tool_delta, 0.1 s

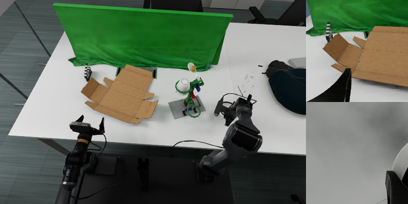R 446 854 430, 10 97 20, 45 -23 87, 8. L -295 778 372, 7 23 97, 99 8 -9, 100. Camera 934, 2 85 52, 100 -2 0

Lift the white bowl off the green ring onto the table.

R471524508498496510492 L500500500
